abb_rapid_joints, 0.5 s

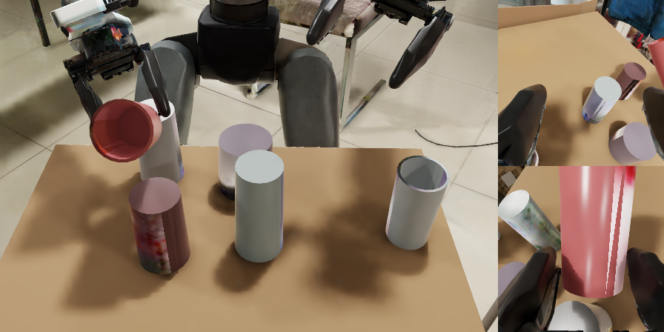R joints -9 -15 -5 -9 30 54 8, 351 -145 48, 78 30 -55, 19 -95 -25, 51. L joints -36 25 -3 -4 -19 64 -33, 391 71 143, 66 -61 -44, -61 -77 17, 75. Camera 806 -57 374, -75 5 -66, 8 100 -1
T_ROB_R: MoveAbsJ [-9.1,-14.6,-4.7,-8.6,29.9,53.6,7.6], vmax, fine, tool0;
T_ROB_R: g_MoveTo 50.9;
T_ROB_L: MoveAbsJ [-35.8,24.7,-3.3,-4.2,-18.6,64.0,-32.7], vmax, fine, tool0;
T_ROB_L: g_MoveTo 75.2;

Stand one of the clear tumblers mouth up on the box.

T_ROB_R: MoveAbsJ [-7.7,-16.8,7.8,-1.7,18.5,24.8,19.6], vmax, fine, tool0;
T_ROB_R: g_MoveTo 10.3;
T_ROB_L: MoveAbsJ [-51.3,27.5,-9.1,10.7,-21.8,72.8,-42.3], vmax, fine, tool0;
